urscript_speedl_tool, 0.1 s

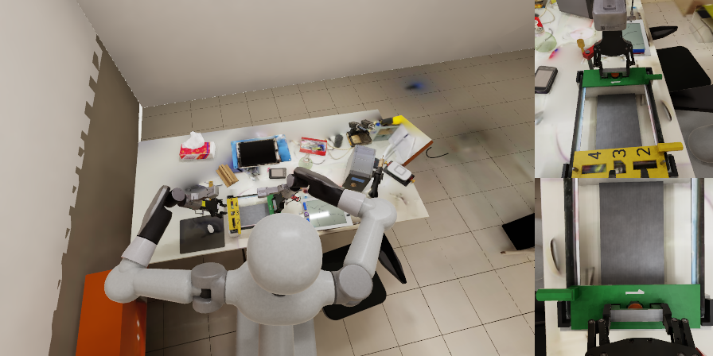R 30 1232 492, -38 93 -6, -15 0 99, 60. L -216 1158 442, 69 72 8, 12 0 -99, 30. Camera 1331, -1 89 46, 100 1 0

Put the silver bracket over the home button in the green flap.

speedl(in_tool([-0.008, 0.001, 0.019, 0.00, 0.00, 0.00]), a=5) # right
rq_move(59) # right
speedl(in_tool([0.000, 0.000, 0.000, 0.00, 0.00, 0.00]), a=5) # left
rq_move(145) # left
